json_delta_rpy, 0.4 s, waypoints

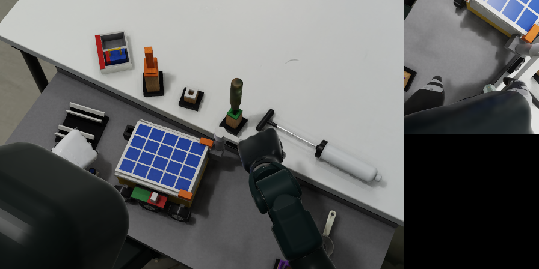R 469 -87 91, -7 12 -99, 76 65 2, 82, tips -22 78 172, -22 179 184, -35 84 132, -58 91 125, -76 101 110. L 334 279 -45, -1 1 -100, 99 -16 -1, 13, tips 35 86 176, 44 139 192, 45 88 133, 67 94 123, 84 103 107. Camera 14 -225 1214, 38 21 -90, 49 -87 0

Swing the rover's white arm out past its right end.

{"right": {"position": {"x": -7.1, "y": -1.5, "z": 17.0}, "rotation": {"roll": 0.1, "pitch": -0.6, "yaw": -0.2}, "grip": 0.86, "thumb": {"thumb_x": 0.0, "thumb_y": -0.2, "thumb_z": 0.0}, "index": {"index_x": 0.1, "index_y": 0.1, "index_z": -0.1}}, "left": {"position": {"x": -0.1, "y": -0.4, "z": -0.4}, "rotation": {"roll": 0.0, "pitch": -0.2, "yaw": 0.1}, "grip": 0.41, "thumb": {"thumb_x": -0.7, "thumb_y": -6.4, "thumb_z": 0.3}, "index": {"index_x": -1.4, "index_y": 11.4, "index_z": 0.8}}}
